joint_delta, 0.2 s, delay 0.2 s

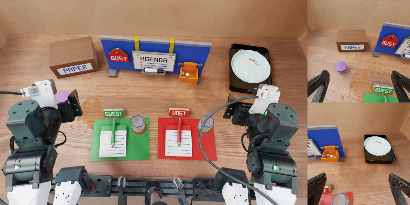R joints -7 29 40 -35 0 0, 233 -284 267, 90 -14 -42, -16 -99 -1, 94. L joints 7 29 40 -36 -2 -4, 236 286 271, 90 14 -41, 18 -98 5, 94. Camera -47 1 799, 45 0 -89, 1 -100 1

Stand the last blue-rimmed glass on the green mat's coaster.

R500500500500500500501 L500508494507512532501
